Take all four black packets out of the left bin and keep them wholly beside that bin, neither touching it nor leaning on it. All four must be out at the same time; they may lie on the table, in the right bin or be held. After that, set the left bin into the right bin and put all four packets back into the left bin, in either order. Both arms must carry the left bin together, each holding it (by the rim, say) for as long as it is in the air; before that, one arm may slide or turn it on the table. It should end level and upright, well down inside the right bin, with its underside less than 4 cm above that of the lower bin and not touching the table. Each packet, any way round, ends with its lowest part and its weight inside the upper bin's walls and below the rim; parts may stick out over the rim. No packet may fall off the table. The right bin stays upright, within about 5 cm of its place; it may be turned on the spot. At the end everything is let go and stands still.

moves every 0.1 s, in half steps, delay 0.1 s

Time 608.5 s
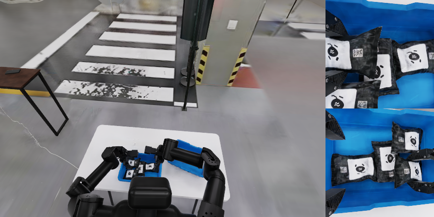C546 R489801389469595503509500600090e567711342 L445821399533594504490507401061e393744319

L498504498
L498488498
L498470498
L500444502
L501426506
L494420509
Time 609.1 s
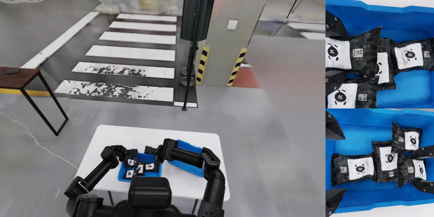C546 R489801389469595503509500600090e567711342 L445814398533595502490506401061e391743318

L488422512
L483440513
L483456513
L491476507
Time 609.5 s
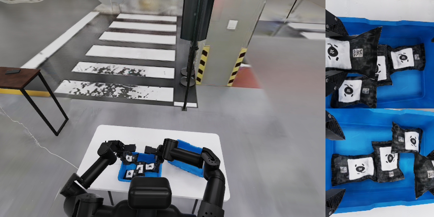C546 R489801389469595503509500600090e567711342 L442801399533594503490507401061e388740319

L497488504
L502494502
L502494502
L500494502
L500494502
L502496502
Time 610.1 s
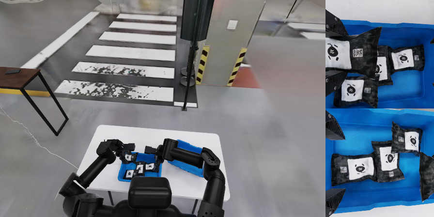C546 R489801389469595503509500600090e567711342 L441800400533594503490507401061e387739319

hold
hold
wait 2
R493516507504494501500 L479500506499500504490
R486530512506488501500 L457500515499498508490
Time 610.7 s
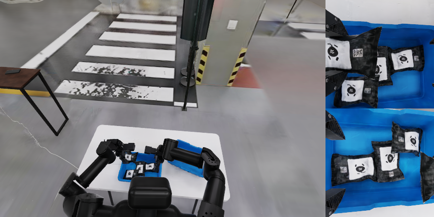C546 R488802390469595503508499600090e566711342 L441799400533594503490507401061e387738320

R483546507506486499500 L435502521498496510490
R482552509508486499500 L431502523498498512490
R481556505504492501500 L427502524496498511490
R485558504 L429502524498498512490
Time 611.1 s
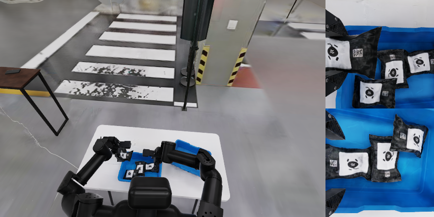C546 R485810392469595506499494600090e562714342 L429799404526596502490505401061e385735322

R486554502 L427502524498496512490
R488548500 L429502522496496511490e489470518
R488538500 L427502522498498512490e490470521
R490532500 L427502524498498512490
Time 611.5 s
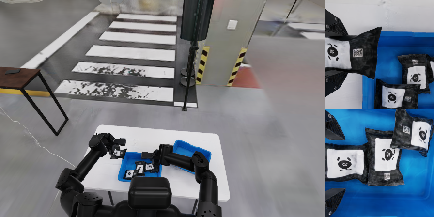C546 R481820393469595505498494600090e556719341 L415799409519598501491502400061e384731325

R496518499500500500460 L436524519498496510490
R500508498500500500460e497514493 L446540517499498508490
R500504500500500500460e499514494 L468558507497500506490
R499506496498500500476 L485566504
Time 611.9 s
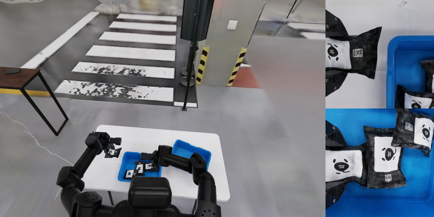C546 R481823394469595506498493600062e554722341 L403805413513599500492501400061e386729329

R501484494498500500482 L494572499
R501460494500500500482 L494572497
R500436500502500500460 L496552497
R497424504502500502460 L496534497
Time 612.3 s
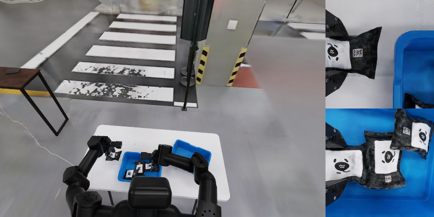C546 R481818392470595505498494600059e556720341 L402818413512599500492501400061e391731331

R497424504500500502460 L496526501
R513428498 L498518500500498502515
R525432494e543478497 L498508498500498502515
R521458496e531492495 L498502498500500500512
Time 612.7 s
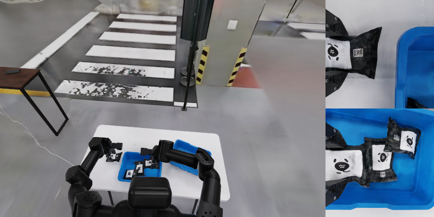C546 R483803392470595505498494600059e561713342 L402822414512599500493500400066e393732332

R528480489498504502490 L494482497500500500505
R552490479496506501490 L492460499
R564494483 L492442501
R554496483500504502490 L494434499
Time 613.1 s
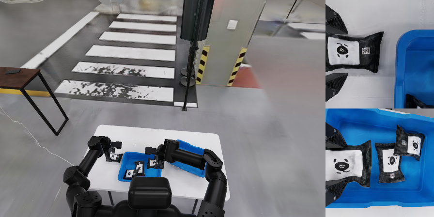C546 R492799389469595504501496600059e570712340 L402817413512599499493500400074e390731331

R539498484 L494444499
R543500483498502500490 L510452488496500499500
R550500480496504499490 L524454476492498501500
R554500481 L540470468492496501500
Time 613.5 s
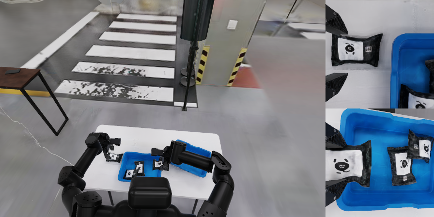C546 R501799386469595504503497600059e579711336 L403805411512599497493498400074e386729329

R547498484498504502490 L547488463492496501500
R541498485 L552500458490498500505
R537500484498502500490 L554502459490498500505e498500500
R533500485 L554504457488498500505e499496504
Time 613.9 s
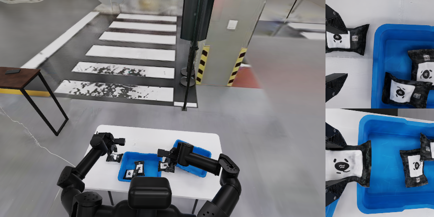C546 R511799383469595503506498600059e587709331 L413801404512599491497491400076e385730327

R530500489498502500490 L550502460487498502500
R528500491e522506479 L552502460490496500500
R526500490498502502490e520506479 L555502461490498500500
R522500490 L552504458490498500500e506496511
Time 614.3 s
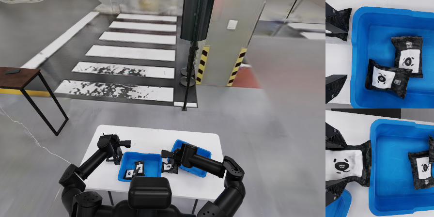C546 R518799381470595503507499600059e591709327 L423801396513598483499483401079e386730328

R519498493 L552504460490498500500e504490513
R509500495 L526500476493498503500
R507500495 L526500480494498501505
R509500495500502500490 L528502478494498501505
